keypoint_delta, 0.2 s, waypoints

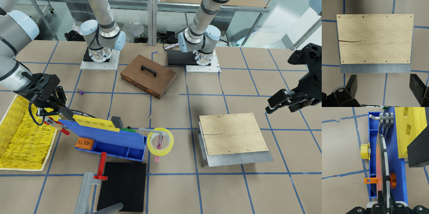R -340 545 272, 34 94 -9, -18 -3 -98, 10. L 398 401 224, 0 100 0, 100 0 9, 76. Camera 813, 5 87 49, 100 -5 0

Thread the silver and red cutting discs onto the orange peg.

R500501497498500491502500510 L500500500505500500496500500
